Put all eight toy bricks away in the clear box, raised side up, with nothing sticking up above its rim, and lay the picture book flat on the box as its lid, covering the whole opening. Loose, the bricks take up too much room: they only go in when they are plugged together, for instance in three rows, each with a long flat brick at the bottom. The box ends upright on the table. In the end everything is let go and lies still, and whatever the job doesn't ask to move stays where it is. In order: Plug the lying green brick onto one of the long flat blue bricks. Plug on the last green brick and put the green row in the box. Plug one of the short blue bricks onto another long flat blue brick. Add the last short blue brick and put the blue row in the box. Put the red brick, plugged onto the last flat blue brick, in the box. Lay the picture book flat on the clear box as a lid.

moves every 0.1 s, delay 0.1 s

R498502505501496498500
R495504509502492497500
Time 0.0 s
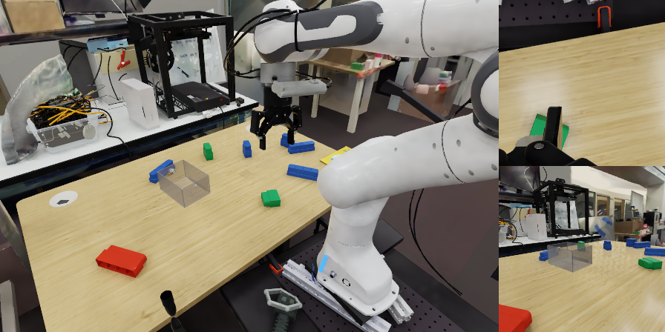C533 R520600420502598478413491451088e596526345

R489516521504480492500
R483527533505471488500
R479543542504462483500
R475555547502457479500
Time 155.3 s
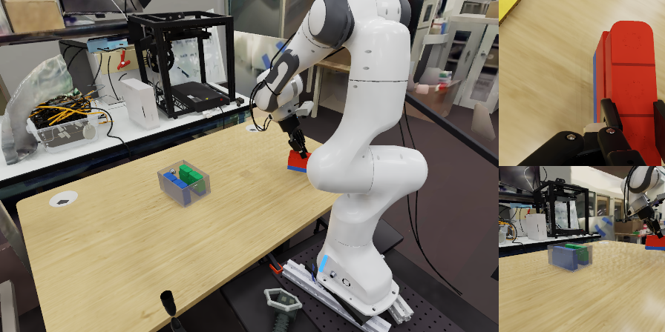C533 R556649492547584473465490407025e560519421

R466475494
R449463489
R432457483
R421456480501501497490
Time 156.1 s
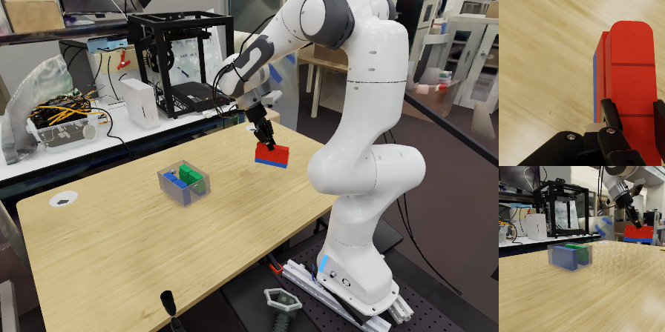C533 R520635484545586475467490406025e552518417

R412482482500510496490
R411486483499511497490
R409489483499512497490
R409490483499513496490
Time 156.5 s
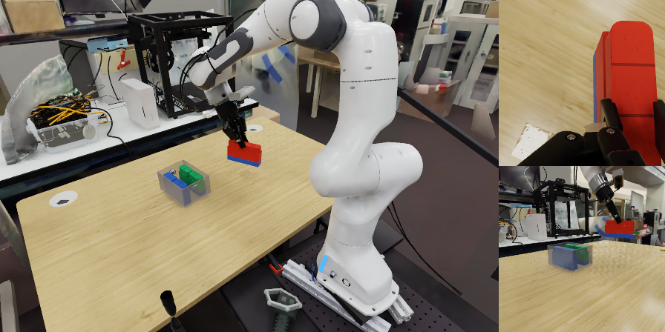C533 R494629477543586474462491408025e545522421

R408492483499514496490
R407495483500514495490
R409500483500515495490
R411504484500515495490
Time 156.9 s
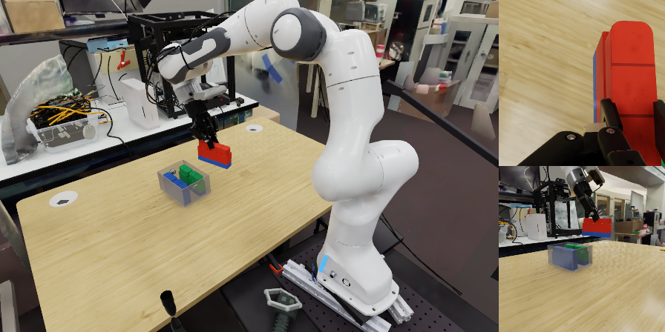C533 R467627471540587470453491412025e534532428

R424511487499514495490
R437516490499512495490
R458516495499509495490
R474514498499507495490
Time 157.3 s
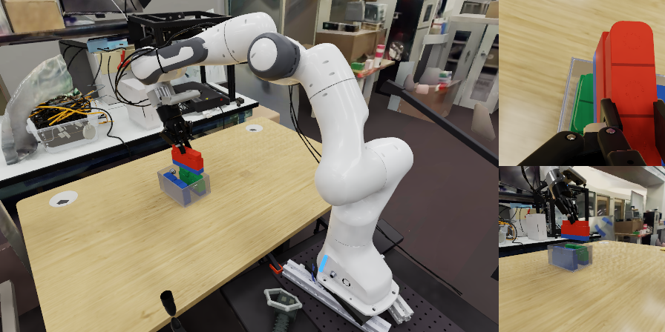C533 R445630466537586466444491418025e521545433

R488507500500506495490
R495501501501504495490
R499497500501503495490
R500495498501503495490
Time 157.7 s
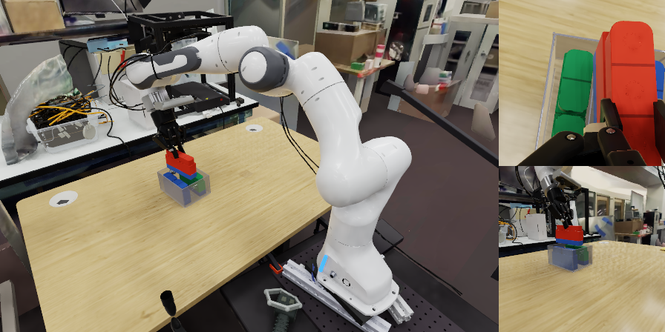C533 R440634466536586463441490420025e516552435

R501496497501502495490
R501497496502502495490
R500498497501502496490
R500499498501501497490
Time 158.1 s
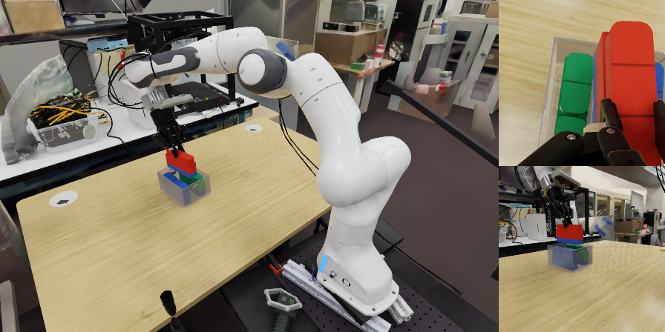C533 R440633466538585463440492420025e515553434

hold
hold
R501501502
R501500501
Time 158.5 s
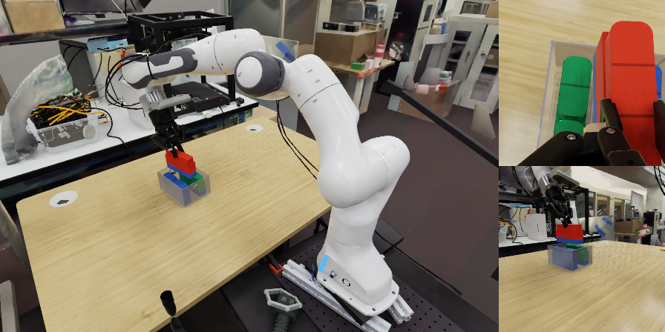C533 R440633466539585464439494421025e514554434

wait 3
R501501499500501500490
R502502499
R502505498500504500490
R503507498500506500490
R503507498500506501490
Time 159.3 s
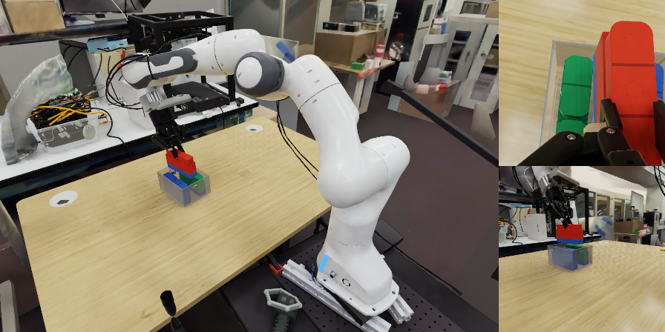C533 R440633466539584463438494422025e514555434

R503510498500505501490
R502511498500505501490
R502511497501504501490
R501511497501503502490
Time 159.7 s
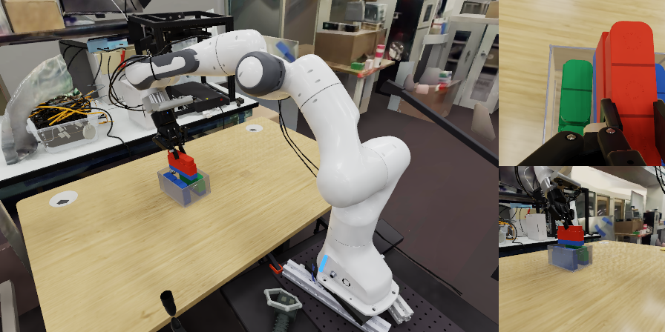C533 R441635466538584460434494425025e515555435

R501512497
R501510498
R502510498
R502510498
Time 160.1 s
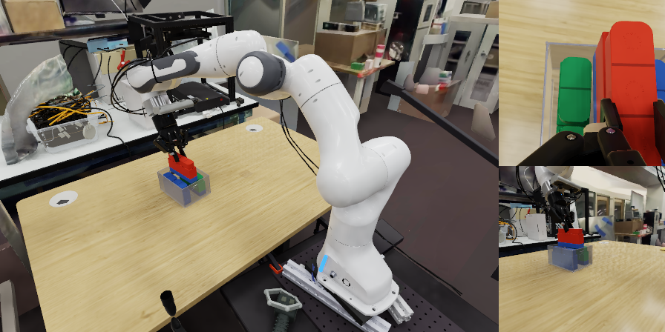C533 R441637465537584460433494426025e515555435

R502509498
R502508498
R501507498
R501505499
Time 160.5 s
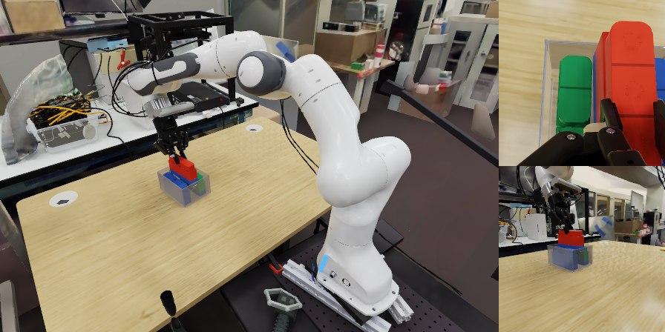C533 R441639465537584460433494426025e515555436

R501504499
R501503499
R501503499
R501503499
R502502499
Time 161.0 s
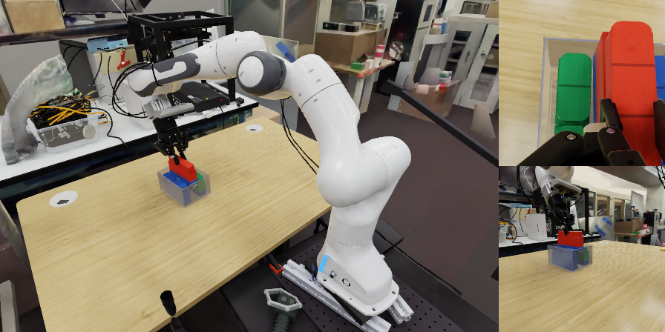C533 R440640465536584460433493426025e515554436

R503501499
R503501499
R502503499
R501506499
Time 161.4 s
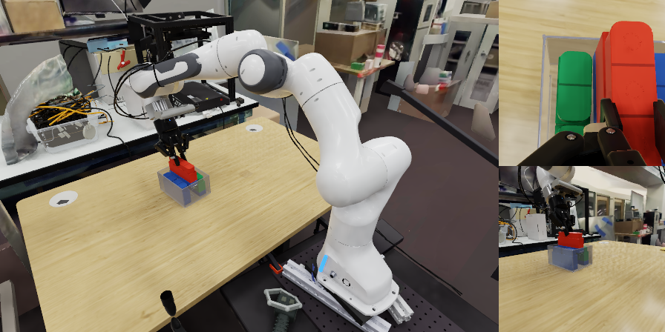C533 R441641465535585460433493426025e516553436

R501506499
R501508499
R500508500
R500510500
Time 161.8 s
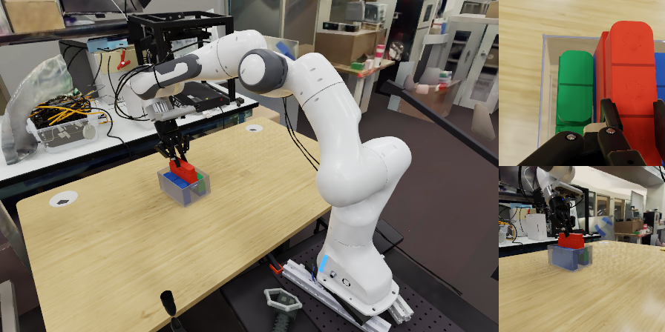C533 R441642465535585460433494426025e516553436

R500513500
R501516499
R501517499
R500515500
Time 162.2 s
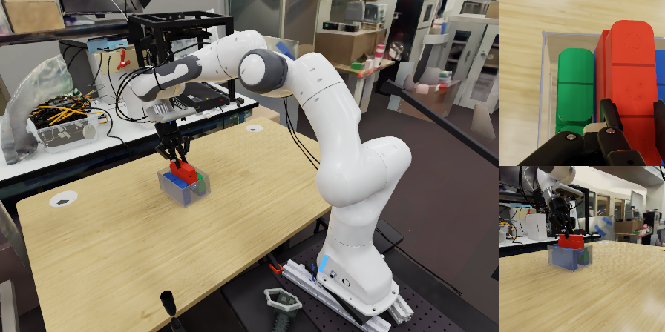C533 R441644465535585460432494427025e517553436

R498513500
R497512501
R497513501
R496514501
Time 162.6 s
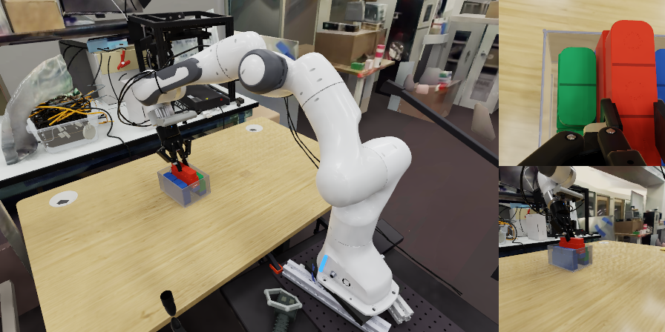C533 R442647465535585461432494427025e517553436

R496514501
R496514500
R496515501
R496514501
